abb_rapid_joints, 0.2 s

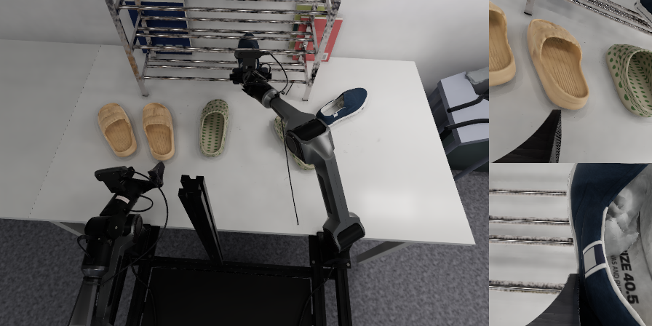R joints 31 136 -116 -46 31 58, 583 -26 125, 81 9 -58, 10 -100 -1, 72. L joints 1 1 -1 -19 27 -3, 167 266 139, 91 -15 -38, 0 -93 36, 100. Camera -200 -24 892, 47 0 -88, 4 -100 2
T_ROB_R: MoveAbsJ [31.2,136.1,-115.6,-45.9,30.7,57.7], vmax, fine, tool0;
T_ROB_R: g_MoveTo 72.2;
T_ROB_L: MoveAbsJ [0.5,0.8,-0.6,-18.6,27.3,-3.5], vmax, fine, tool0;
T_ROB_L: g_MoveTo 99.8;

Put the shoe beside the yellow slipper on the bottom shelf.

T_ROB_R: MoveAbsJ [31.8,139.4,-119.6,-48.0,34.8,60.5], vmax, fine, tool0;
T_ROB_R: g_MoveTo 31.5;
